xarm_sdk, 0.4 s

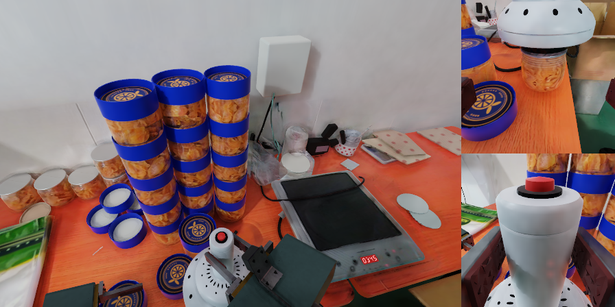R 560 12 258, 67 72 -18, 73 -68 -1, 39. L 508 171 113, 36 -91 -21, -93 -37 0, 86. Base. Camera 388 0 596, 77 0 -64, 0 -100 0
right.set_servo_cartesian([559.5, 11.5, 258.3, -178.2, -79.6, 45.2])
right.set_gripper_position(384)
left.set_servo_cartesian([508.3, 171.0, 112.7, -179.8, -78.1, -68.7])
left.set_gripper_position(850)
base.move(0.0, 0.0, 0.0)

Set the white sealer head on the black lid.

right.set_servo_cartesian([560.7, 11.4, 245.2, -179.2, -80.2, 46.2])
right.set_gripper_position(93)
left.set_servo_cartesian([508.1, 170.8, 112.8, -179.5, -78.1, -69.0])
